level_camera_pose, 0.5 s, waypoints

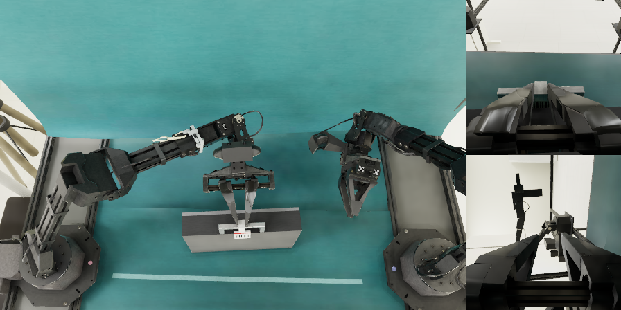R 241 791 238, -24 16 -96, -1 99 17, 24. L 2 782 214, 5 27 -96, -100 1 -4, 13. Camera 1031, -2 91 42, 100 2 0
R560698310476516404499599517024 L500696304505527404400501496013

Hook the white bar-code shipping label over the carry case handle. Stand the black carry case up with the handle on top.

L500697303505527404400500495000
